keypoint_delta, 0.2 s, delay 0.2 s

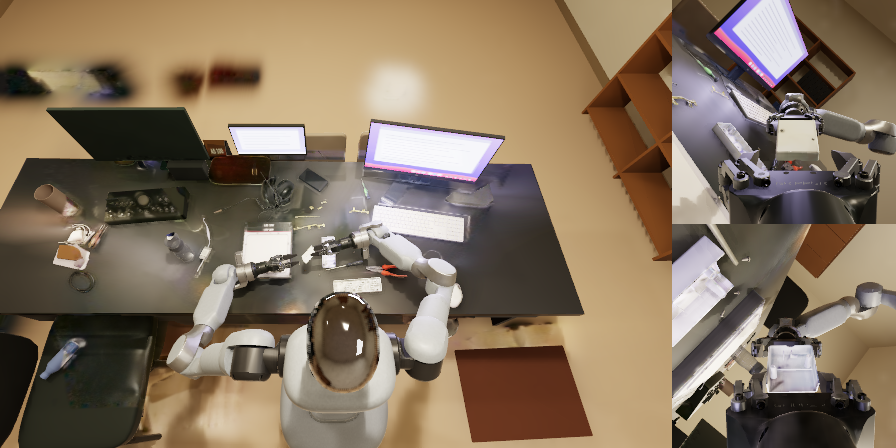R -76 1288 530, -96 1 -29, 19 -74 -65, 60. L -137 1297 507, 96 0 29, 19 -74 -64, 87. Camera 1413, 2 89 46, 100 -2 0

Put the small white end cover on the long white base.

R500500500503490491497511509 L533498508498511509505487490
